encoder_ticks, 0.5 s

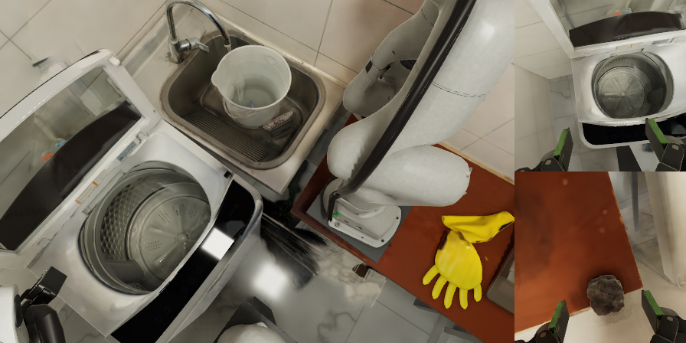R joints -70 28 -5 -163 -3 197 -148, 92 -586 53, 1 -11 -99, 98 -19 3, 88. L joints 5 -64 6 -161 2 127 11, 349 310 521, 50 2 -87, -1 -100 -3, 88. Camera 98 56 1052, 17 -23 -96, -80 -60 0
1255,2370,1993,197,2008,4292,361,88,2109,1323,2114,218,2069,3493,2175,88

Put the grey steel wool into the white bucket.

1320,2431,1983,223,2087,4339,423,88,2109,1323,2114,218,2069,3493,2175,88
